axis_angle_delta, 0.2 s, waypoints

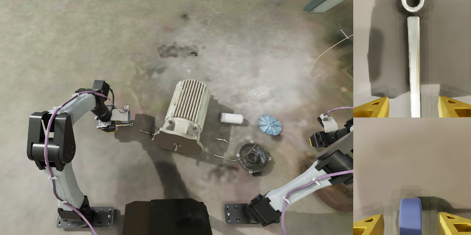R 283 -660 21, 20 2 -98, 6 -100 -1, 40. L 382 251 19, 1 -14 -99, -100 -4 0, 37. Camera -26 -16 886, 45 -2 -89, -2 -100 1

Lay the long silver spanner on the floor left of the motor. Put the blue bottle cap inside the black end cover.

right position: 0.1 0.0 -0.1; rotation: 0.25 -0.60 -0.77 0.5; gripper: 4.0
left position: -0.3 -0.1 -1.1; rotation: -0.30 0.02 0.95 0.8; gripper: 3.6
